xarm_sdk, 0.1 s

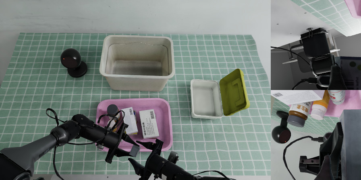R 129 -4 164, 51 70 -50, -86 41 -30, 58. L 142 6 130, -25 -83 -49, 87 -42 26, 30. Camera 5 -3 862, 46 0 -89, 0 -100 0
right.set_servo_cartesian([128.9, -3.7, 163.6, -149.0, 54.6, -89.6])
right.set_gripper_position(494)
left.set_servo_cartesian([142.2, 5.6, 129.9, 152.2, 56.2, 40.9])
left.set_gripper_position(258)

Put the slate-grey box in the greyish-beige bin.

right.set_servo_cartesian([127.8, -5.7, 159.9, -150.5, 55.1, -91.0])
right.set_gripper_position(493)
left.set_servo_cartesian([142.2, 5.8, 129.9, 152.2, 56.2, 40.8])
left.set_gripper_position(208)
